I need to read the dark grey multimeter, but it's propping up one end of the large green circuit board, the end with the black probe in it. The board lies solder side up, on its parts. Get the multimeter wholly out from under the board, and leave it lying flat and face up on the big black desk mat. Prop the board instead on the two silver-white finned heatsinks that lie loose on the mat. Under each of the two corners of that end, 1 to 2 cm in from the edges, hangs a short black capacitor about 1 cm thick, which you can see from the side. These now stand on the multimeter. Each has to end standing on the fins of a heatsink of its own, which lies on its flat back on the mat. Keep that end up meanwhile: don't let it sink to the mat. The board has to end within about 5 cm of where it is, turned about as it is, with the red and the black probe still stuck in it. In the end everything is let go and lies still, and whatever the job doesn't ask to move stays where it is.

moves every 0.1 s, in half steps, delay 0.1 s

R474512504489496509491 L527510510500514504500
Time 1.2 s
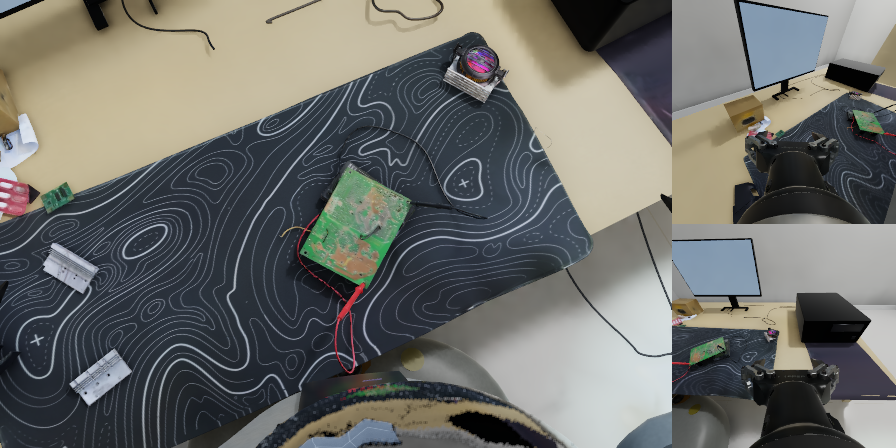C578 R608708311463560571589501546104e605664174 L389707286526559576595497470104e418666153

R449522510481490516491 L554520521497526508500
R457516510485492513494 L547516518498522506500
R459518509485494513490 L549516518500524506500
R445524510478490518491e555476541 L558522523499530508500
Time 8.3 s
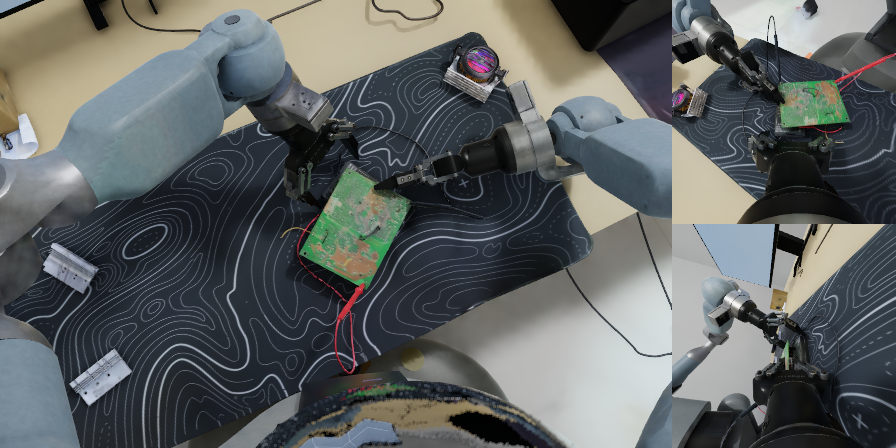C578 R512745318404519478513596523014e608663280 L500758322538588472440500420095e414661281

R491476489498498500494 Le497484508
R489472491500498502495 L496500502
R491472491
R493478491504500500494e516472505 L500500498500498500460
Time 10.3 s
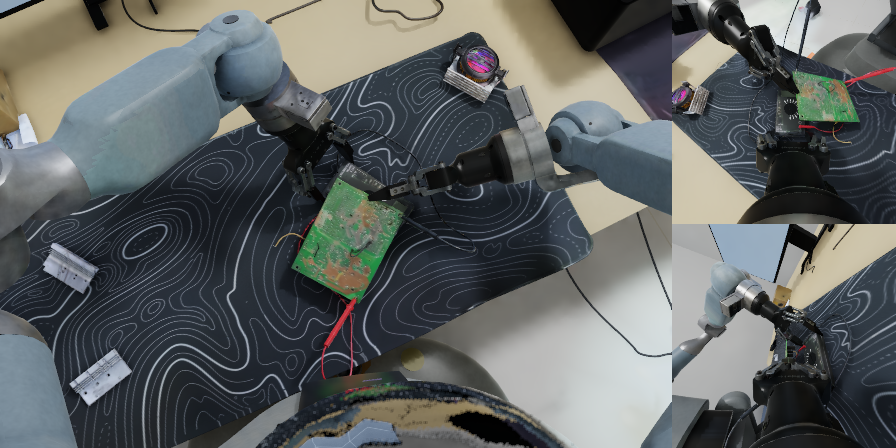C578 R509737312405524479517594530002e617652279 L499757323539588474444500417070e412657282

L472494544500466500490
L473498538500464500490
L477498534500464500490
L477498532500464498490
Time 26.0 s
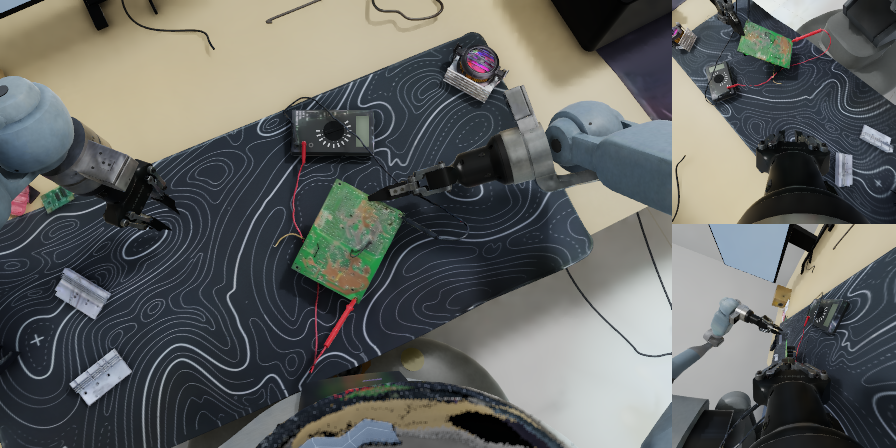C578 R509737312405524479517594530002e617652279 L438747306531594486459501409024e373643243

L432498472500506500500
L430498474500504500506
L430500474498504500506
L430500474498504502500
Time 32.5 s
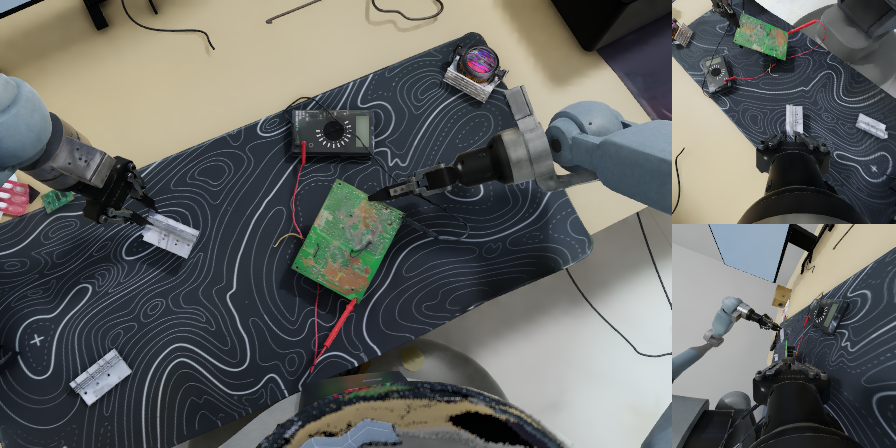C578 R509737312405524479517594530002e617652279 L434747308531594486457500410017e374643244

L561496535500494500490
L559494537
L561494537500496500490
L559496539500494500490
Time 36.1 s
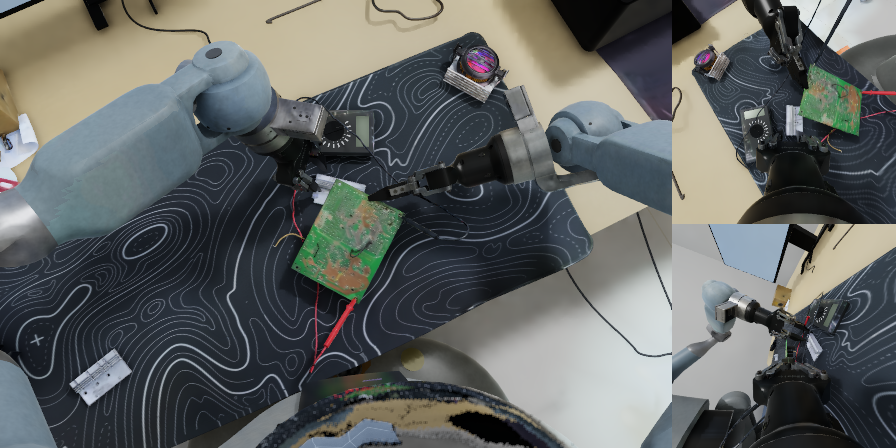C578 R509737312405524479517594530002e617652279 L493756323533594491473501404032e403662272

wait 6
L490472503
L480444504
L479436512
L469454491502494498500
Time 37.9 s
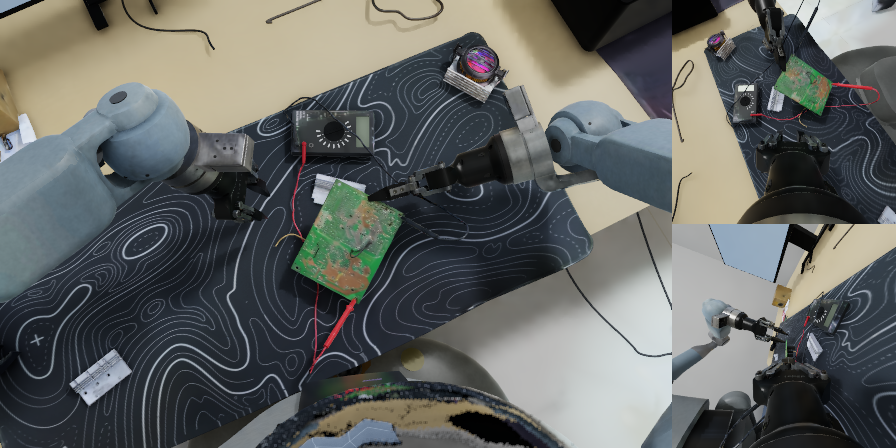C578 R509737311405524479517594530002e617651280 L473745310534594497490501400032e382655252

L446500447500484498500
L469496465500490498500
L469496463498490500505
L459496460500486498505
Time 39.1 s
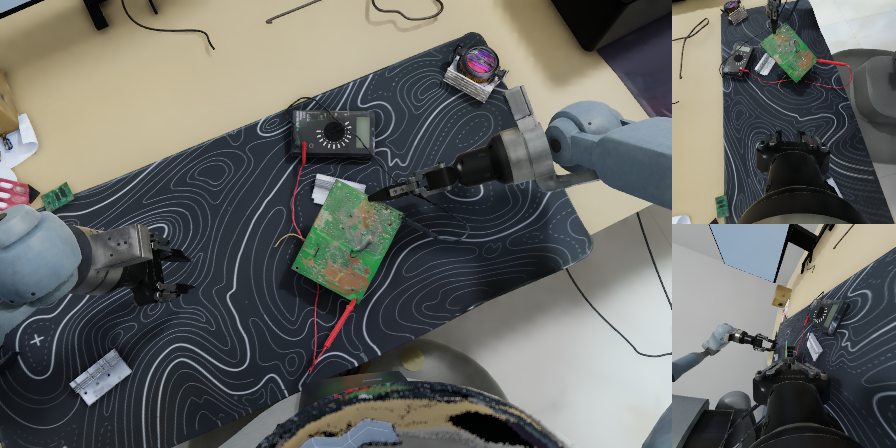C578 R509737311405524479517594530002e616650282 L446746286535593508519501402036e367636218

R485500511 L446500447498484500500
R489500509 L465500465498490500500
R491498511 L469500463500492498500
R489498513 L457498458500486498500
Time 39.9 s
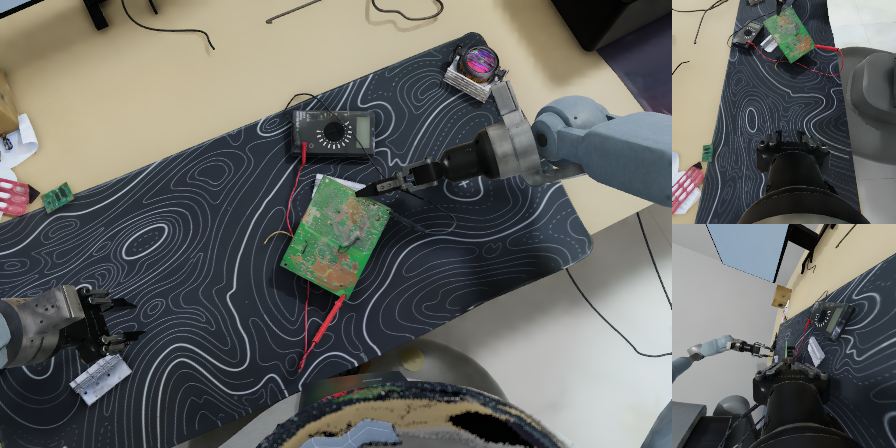C578 R504738313405524479517594530002e613651284 L428746271534593514537501407037e365613206

R485496515 L442502443498482500500
R491496513e489492515 L463502463498488500500
R491496513e489492515 L461502463498490500500
R489498513 L455500460500486500500
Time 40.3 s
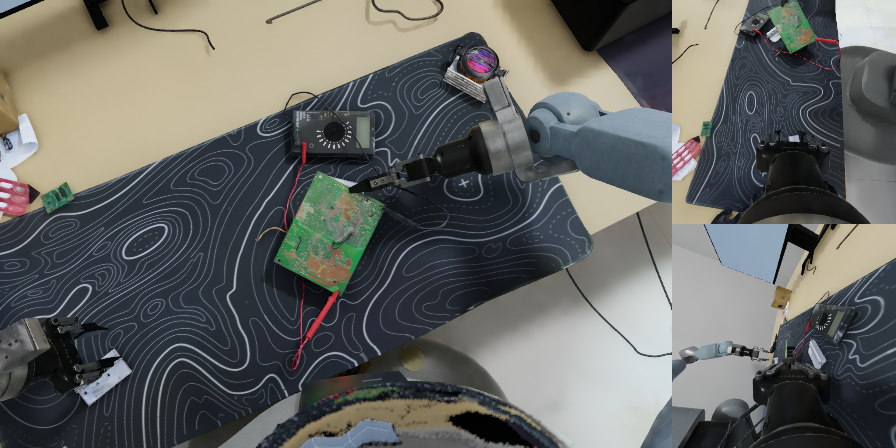C578 R502737315405524479517594530002e612651286 L420746262533593518546500411041e366603203

R487498513 L442504449498484502500e509446507
R489498509 L463502463498488500500e507462511
R491498509 L466502469498492500500
R491498511 L470498475500492498500
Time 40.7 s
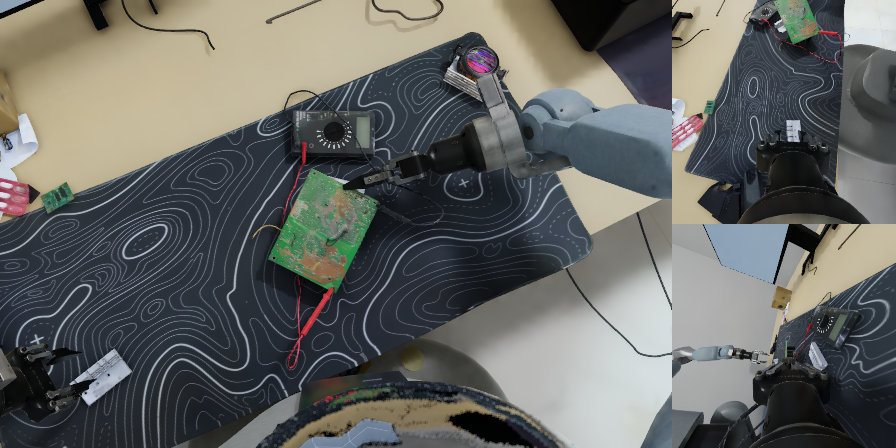C578 R500737316405524479517594530002e610651287 L412746255531593520554500416041e368595203

R493498511 L466500473500490502500
R493498509 L476500480500492502500
R495498510 L483500483
R495498510 L483500489500496500500
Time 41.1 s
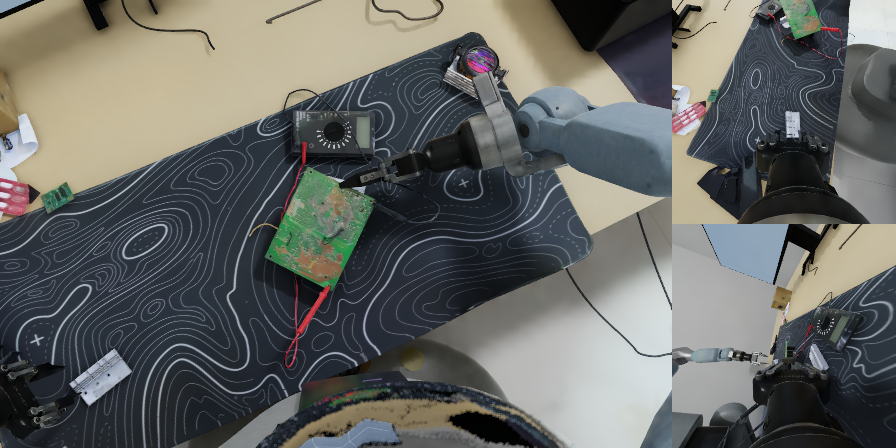C578 R499737317405524479517594530002e609651288 L407746250530593522558500419041e369592203

R497498508 L485500491
R497498508e493490511 L489500493500496500500
R497498508e493488513 L489500493
R497498508 L489498493500496500500
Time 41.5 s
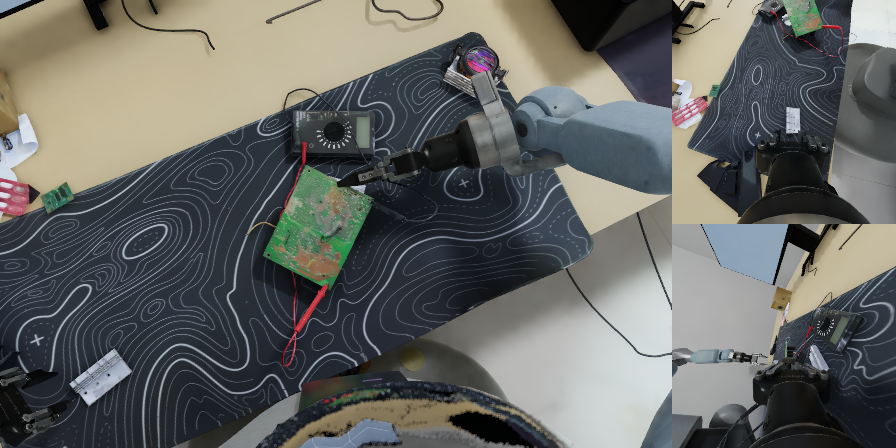C578 R498737317405524479517594530002e609651289 L404746248530593522560500420041e369591203

R498498506 L489498493
R498498506 L492498495
R498498504 L494500498
R498498504
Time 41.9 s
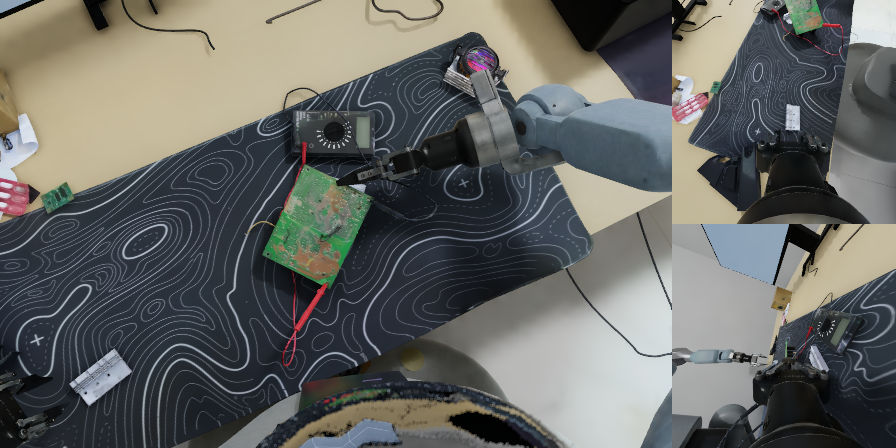C578 R498737317405524479517594530002e608651289 L403746247529593523561500421041e369590203

R498498504
R498498504
hold
hold
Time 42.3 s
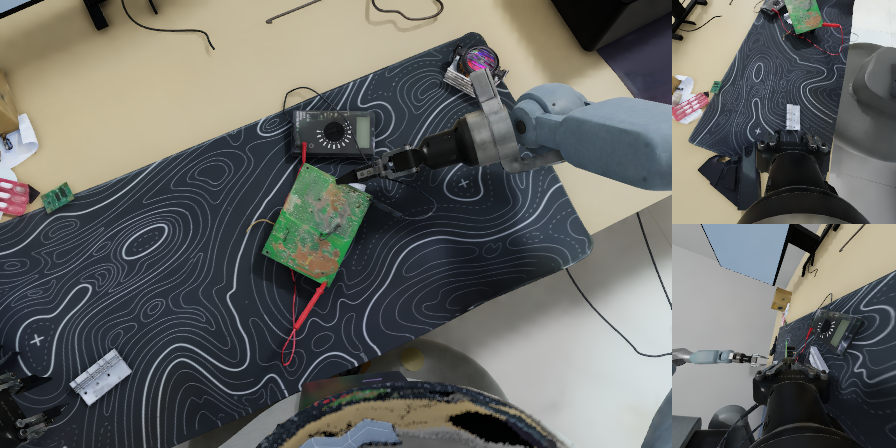C578 R498737318405524479517594530002e608650290 L403746247529593523561500421041e369590203

hold
L507516507
L515534511500498498500
L517538511
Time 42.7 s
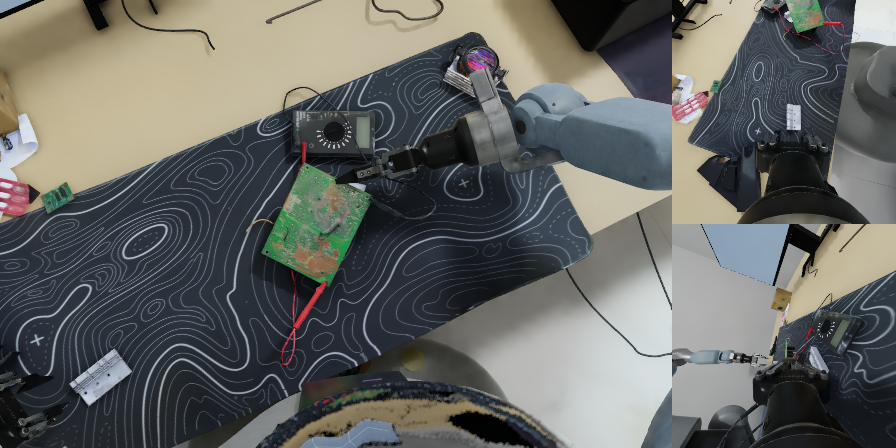C578 R498737318405524479517594530002e608650290 L403748247529593523562500421041e369592204

L509534511
L507528509
L507524509
L504516504
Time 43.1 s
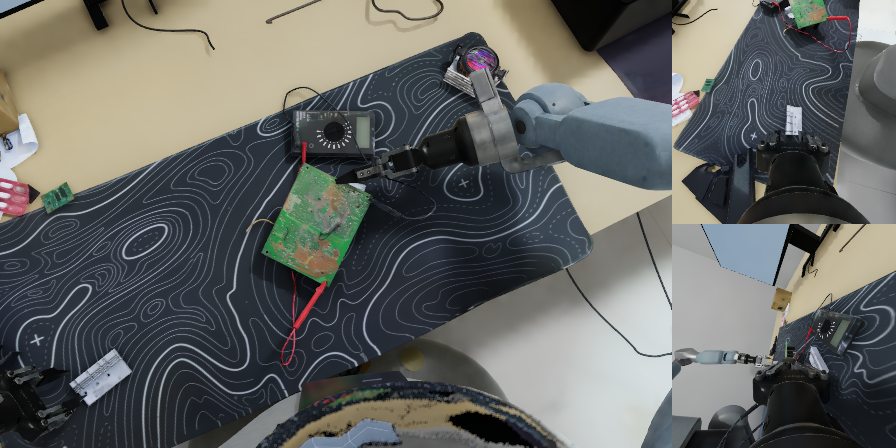C578 R498737318405524479517594530002e608650290 L406755249530593523562500422041e367600204

L502508504
L500504502500500502460
L502502502500500502460
L504500502500500500470
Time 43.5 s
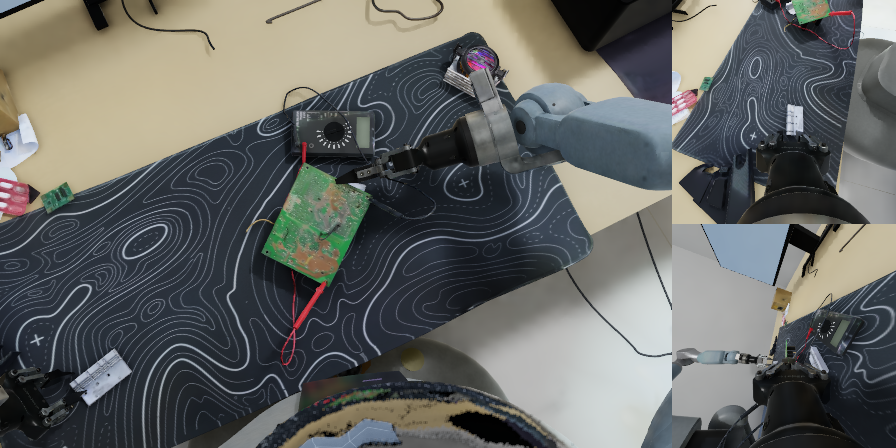C578 R498737318405524479517594530002e608650290 L406757250529593523562500422024e366602205

L506500502502502498481
L504500502502502498482
L500500500500500500482
L500476500
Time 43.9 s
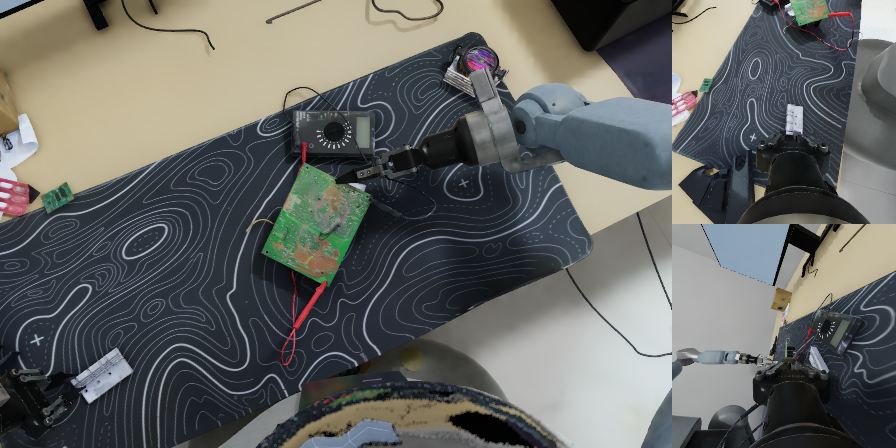C578 R498737318405524479517594530002e608650290 L406757250529593524562500421019e366601205

L502450500
L502462504
L506486504
L504496502
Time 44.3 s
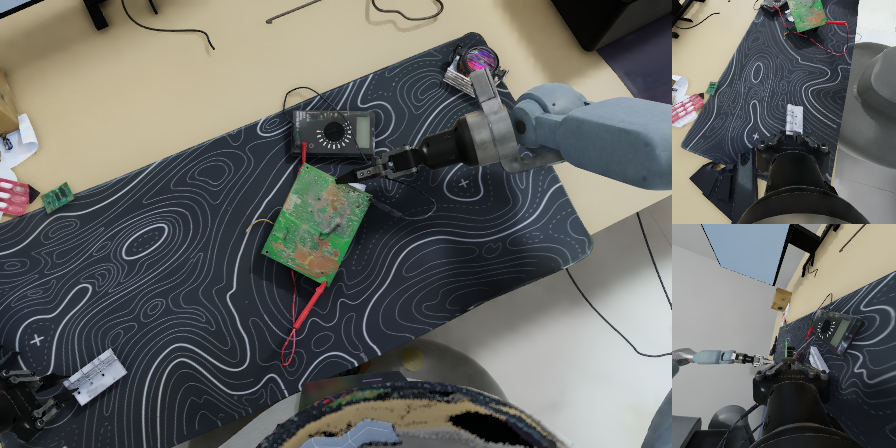C578 R498737318405524479517594530002e608650290 L406751249529593523562500422019e368596204

L502498502
hold
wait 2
L527490512
L552482522
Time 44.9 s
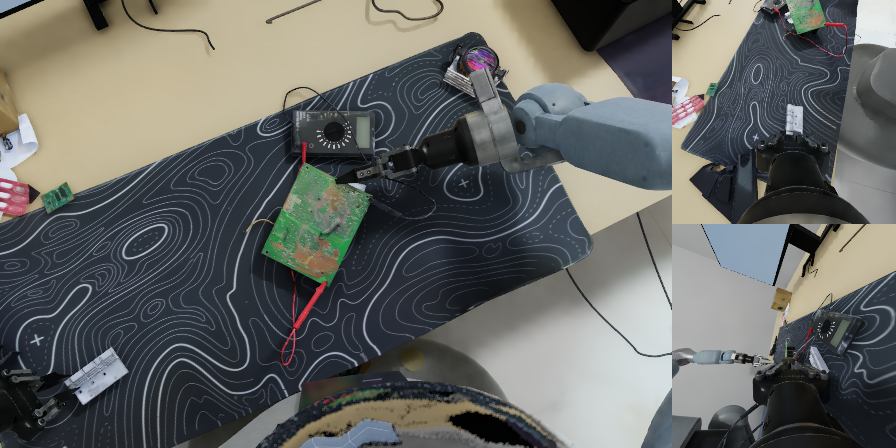C578 R498737318405524479517594530002e608650290 L407750250529593523562500422019e368596204

L570476532500498500490
L546484522
L550482522
L554482525
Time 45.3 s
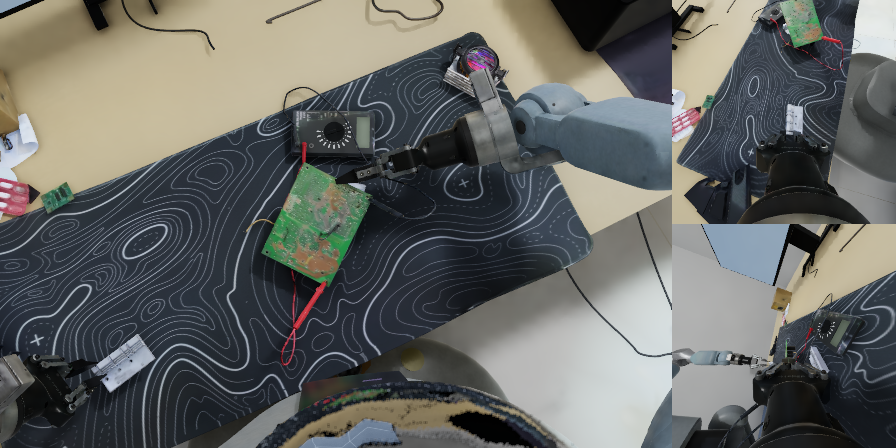C578 R498737318405524479517594530002e608650290 L417747254528593523563500422019e367597203

L572476532
L546484522
L546484522500500500490
L554482525
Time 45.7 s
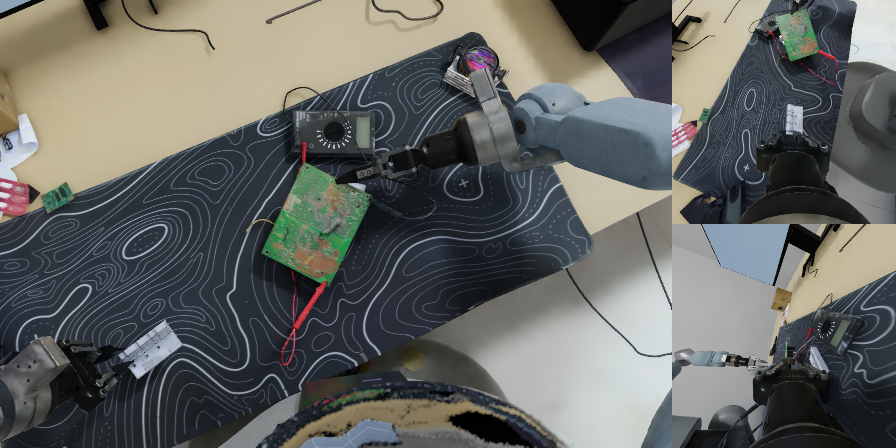C578 R498737318405524479517594530002e608650290 L427744258529593523563500422019e367600203

L574474532502500500490
L545482520
L549482520
L552482524500498500490
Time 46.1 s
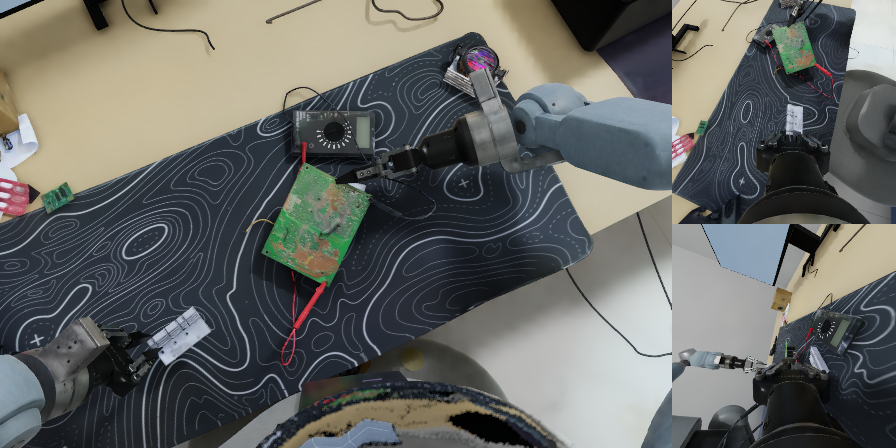C578 R498737318405524479517594530002e608650290 L437740263527594523564500423019e366607205

L572474532
L544482522
L546482522500500500490
L552482524
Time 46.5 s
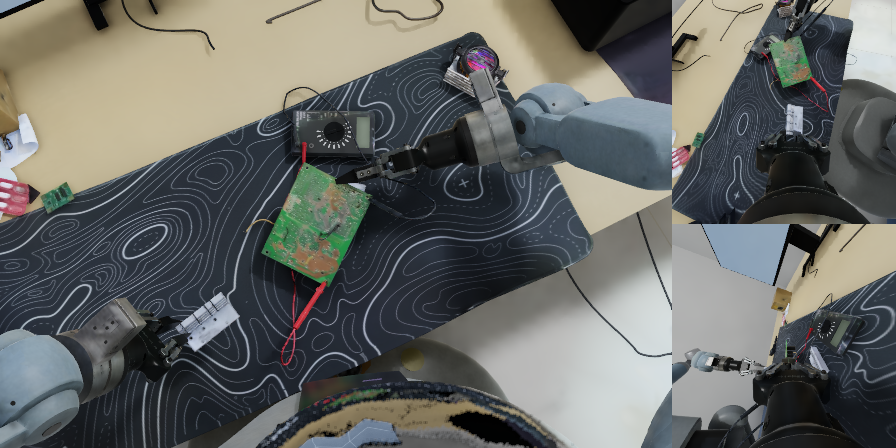C578 R498737318405524479517594530002e608650290 L448737267527594522565500424019e365616207

L571474534506500495490
L539484519500500502490
L516492505496502506490e498484574
L527488518497502508490e503486607
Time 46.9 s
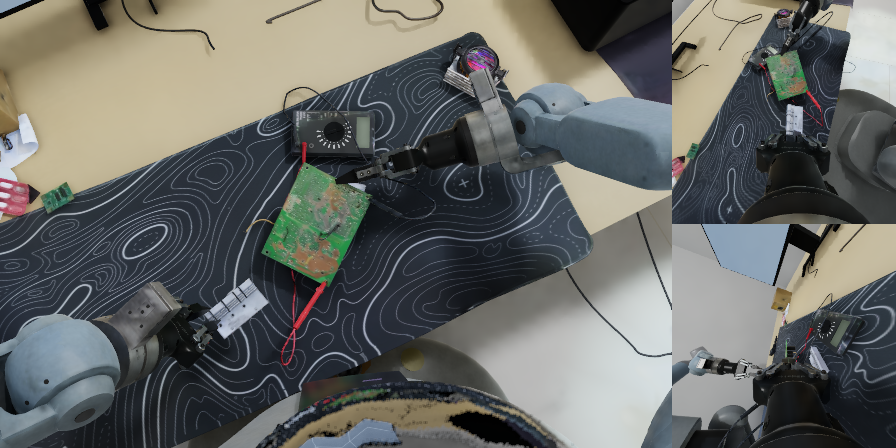C578 R498737318405524479517594530002e608650290 L458734271528593523566499425019e365624215

L550480528500502506490e511498631
L561476535e521506632
L540484523
L543492518500500502490
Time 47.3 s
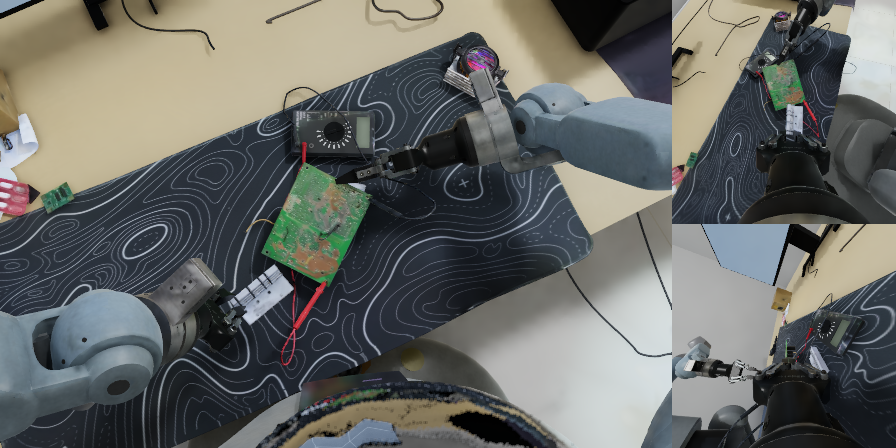C578 R498737318405524479517594530002e608650290 L467730275526594522566500425019e368625237

L557494519
L572492526500498500490e550516619
L541496517e535492581
L539502519
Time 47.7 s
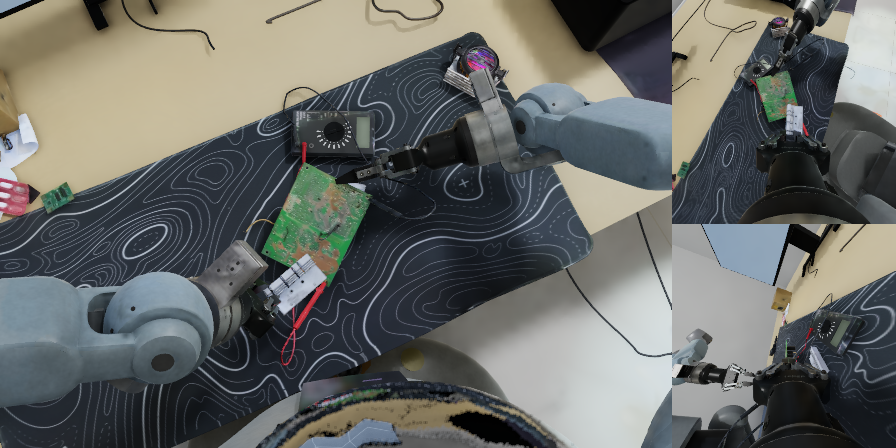C578 R498737318405524479517594530002e608650290 L478729278525595521567499426019e375629255

L553510516500496504490
L571510518500496502490e578518605
L545506512e554494571
L537512517500494502490
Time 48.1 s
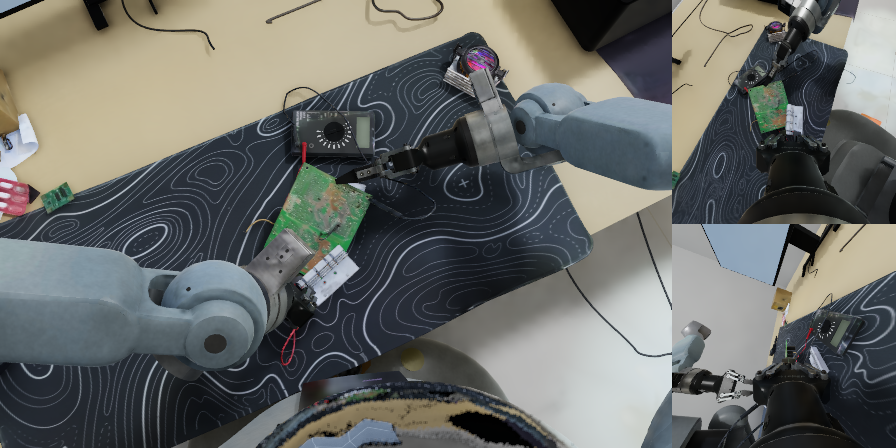C578 R498737318405524479517594530002e608650290 L489730281523595521569499428019e386631272

L553520518500488502490
L560518521500490500490
L556526521500484500490
L558532529502478500490e573550538
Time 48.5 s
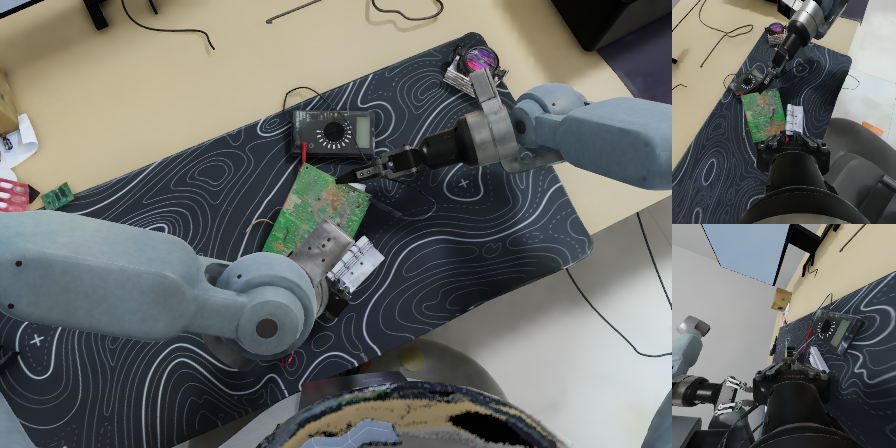C578 R498737318405524479517594530002e608650290 L499734285520595523575500434019e398635282

L541526515500484500490
L534528523502480498490
L542538530504470498490
L546546530504464498490
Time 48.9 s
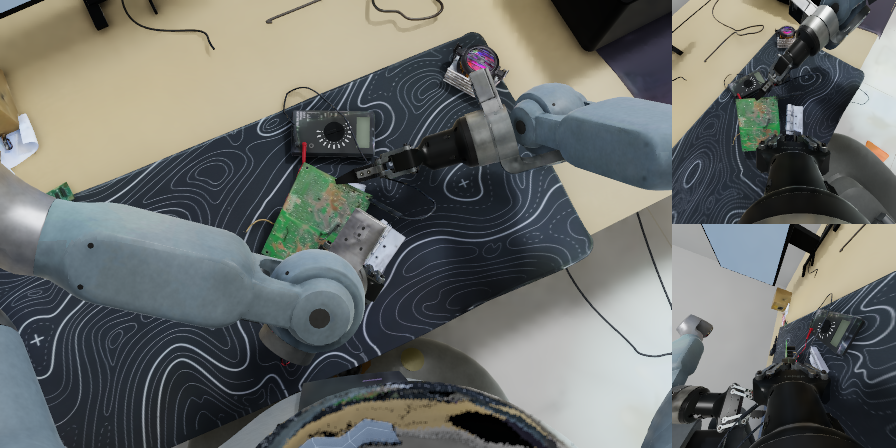C578 R498737318405524479517594530002e608650290 L508739290517595528585501447019e409644287

L542546530504464496490
L525530518502478498490
L521524516502482500490e538518507
L522524520504478498490e542518507
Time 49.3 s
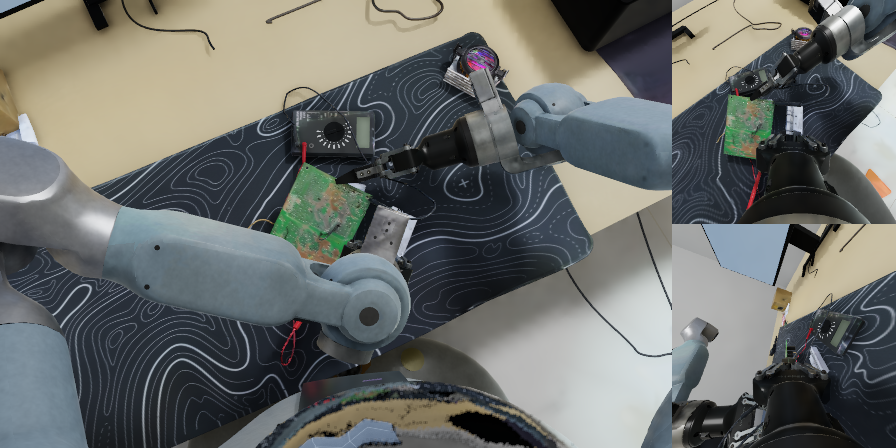C578 R498737318405524479517594530002e608650290 L515747295512594533594500466019e420654288

L521526518504480498490
L513522513502486500490
L509520509
L503518506
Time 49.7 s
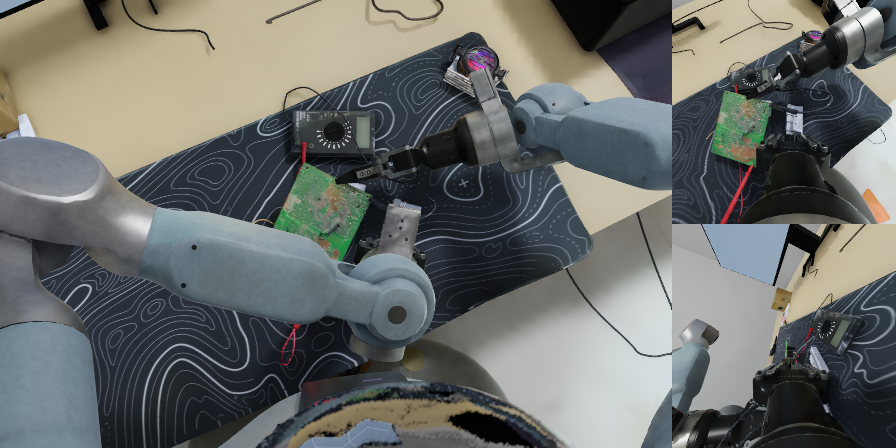C578 R498737318405524479517594530002e608650290 L518751297509593536597500477019e426658289

L500518504
L502516502
L502510500e508494505
L502508500e507494507
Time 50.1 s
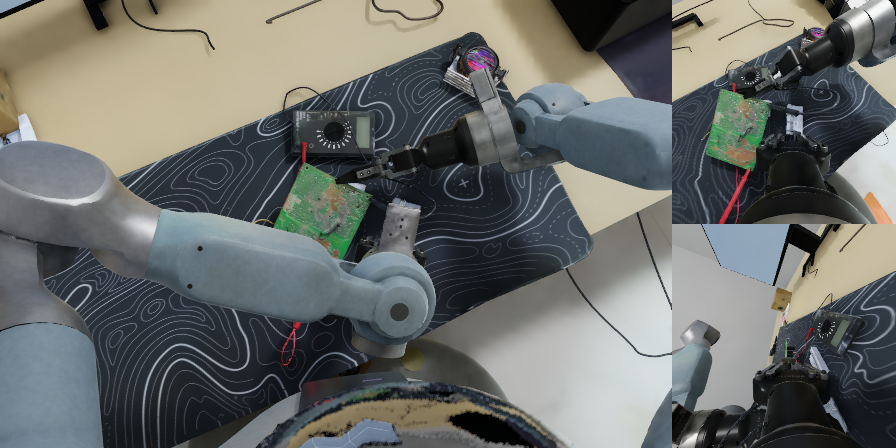C578 R498737318405524479517594530002e608650290 L518754298508593536597500478019e427659288

L500510504
L500512504
L502508502
L502506500
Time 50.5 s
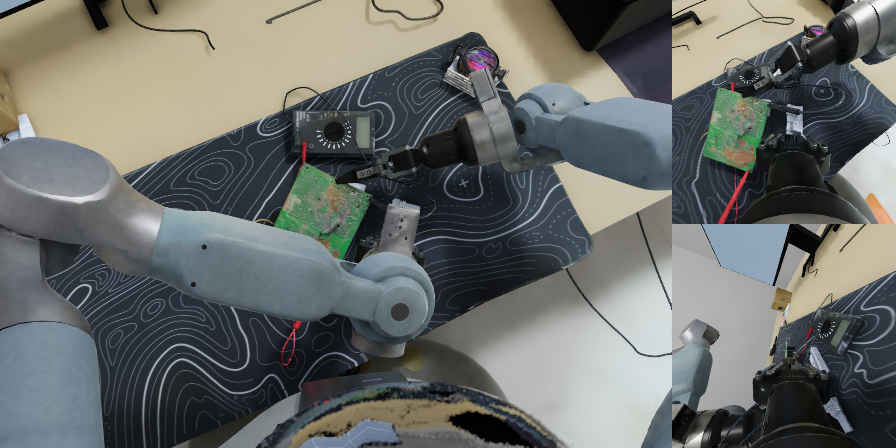C578 R498737318405524479517594530002e608650290 L518756299508593536597500478019e428659289

L502504500
L502504500500500500515
L502502500500500500515
L502502498500500500513
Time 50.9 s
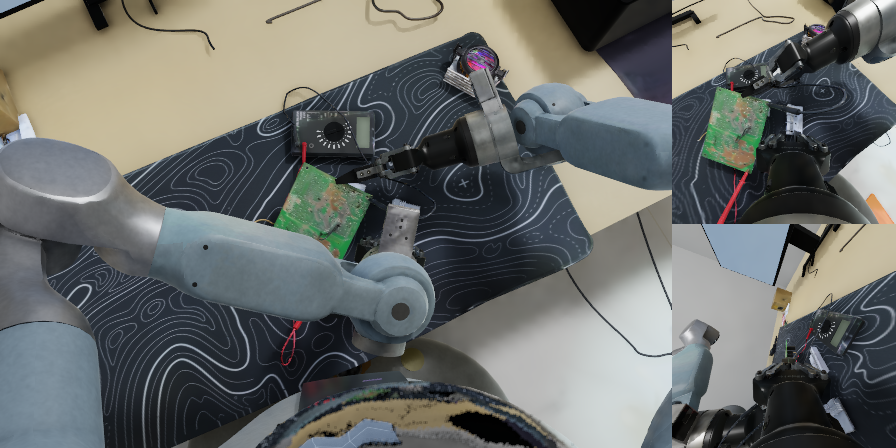C578 R498737318405524479517594530002e608650290 L518756299508593536597500478024e428659289

hold
hold
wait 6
L497472490
L494444479
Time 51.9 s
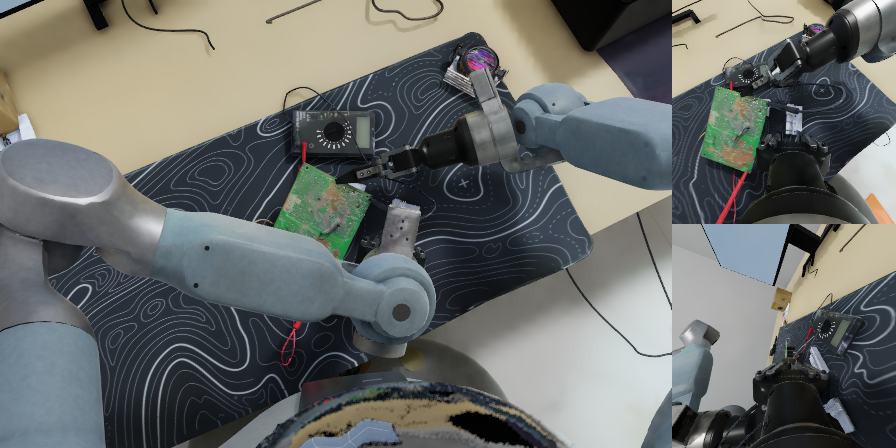C578 R498737318405524479517594530002e608650290 L518756298508593536597501478033e428659289

L501456486
L489458491498510500500
L469446489494516501500
L470444494496514500500
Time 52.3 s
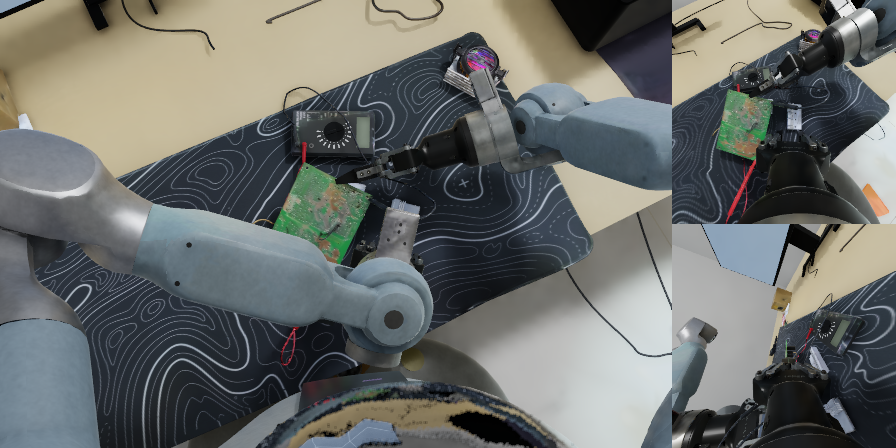C578 R498737318405524479517594530002e608650290 L516747295509593534596501474033e424654290

L466448493496518500500
L455452486496524502500e442422503
L450450494498522500500e442416501
R510500499 L443464483500522500500
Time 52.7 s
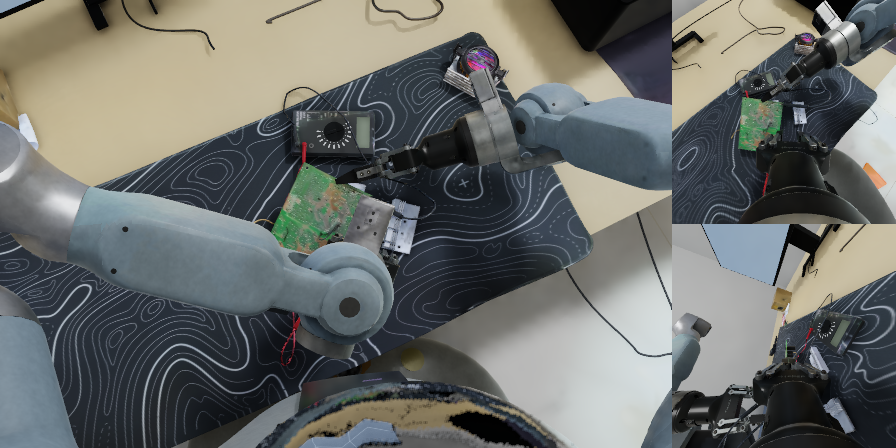C578 R498737318405524479517594530002e608650290 L508737293513595530592500461033e413642290

R518502496 L436476479502522500500
R523502494498500502498 L436484471502522498500
R521504492 L434484472504520498500
R523504492 L430488468504518498500
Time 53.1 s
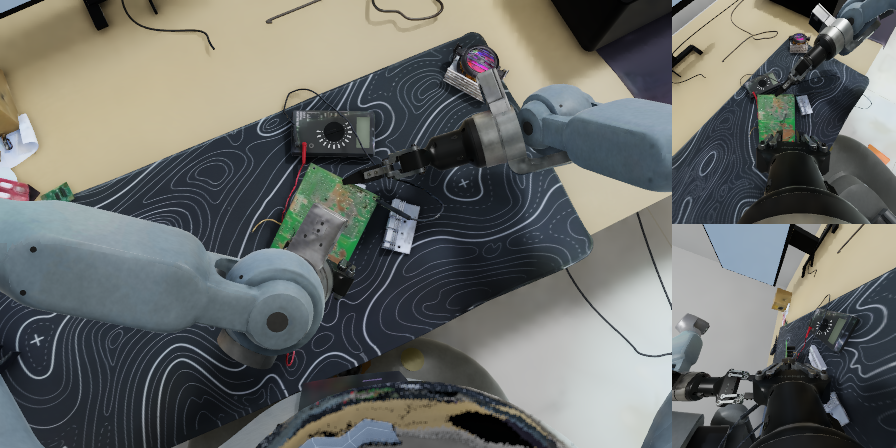C578 R500737318405523479517594530002e609650289 L495732290519594530585500447033e398631283

R523504492 L432488468502518496500e409470412
R515502493 L458492476500510498500e443486441
R513502493 L461492481500508498500
R515504491 L457488482502514498500
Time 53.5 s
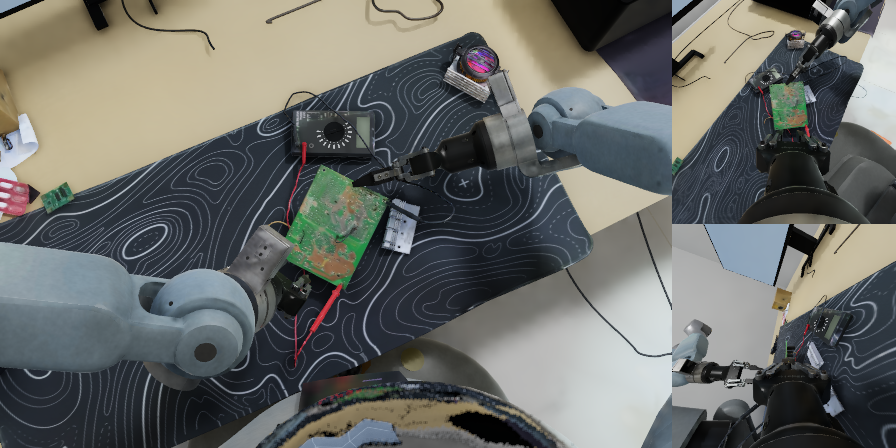C578 R504737317405523479517594529002e610649288 L484730285524592530578500438033e383626269

R517504491 L449492480502510500500
R513504491498500500498 L463492483502508498500
R511504493 L471494484500508498500
R509504493e498494506 L483496493
